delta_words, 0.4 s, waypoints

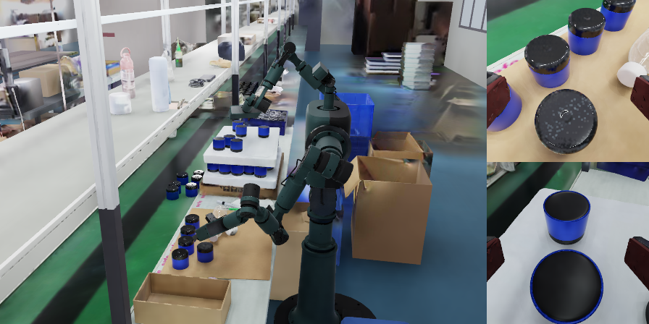R -12 608 2317, -18 55 82, 98 1 21, 76. L -133 793 1438, -53 59 60, 75 0 66, 76. Camera 897, 0 34 94, 100 0 0

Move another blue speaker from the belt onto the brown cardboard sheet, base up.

R right 0 close 1 L left 1 up 21 tipleft 1 close 1
